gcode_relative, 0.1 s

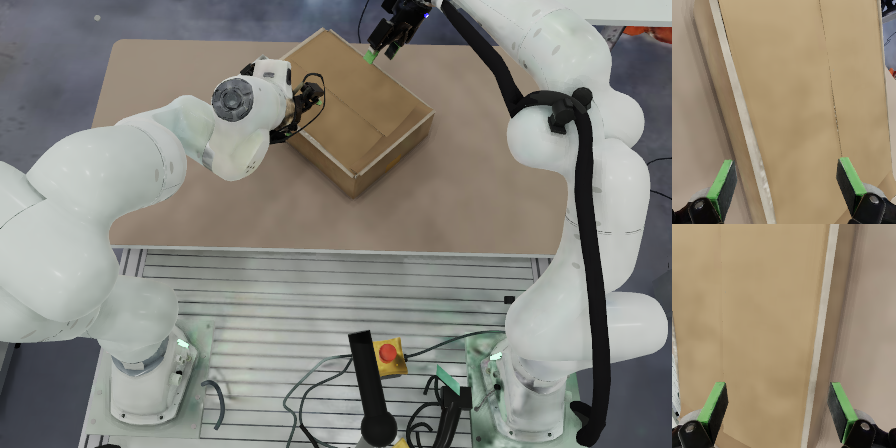R 624 -60 139, -30 46 -83, 64 -55 -54, 87. L 459 99 139, 53 -24 -81, 50 -69 53, 87. Camera -266 0 1111, 44 2 -90, 4 -100 0

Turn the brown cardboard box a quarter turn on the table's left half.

T1 G91 G1 X-0.7 Y0.5 Z-6.2 A0.0 B0.1 C0.2 S87.0
T2 G91 G1 X-0.1 Y-0.8 Z-5.5
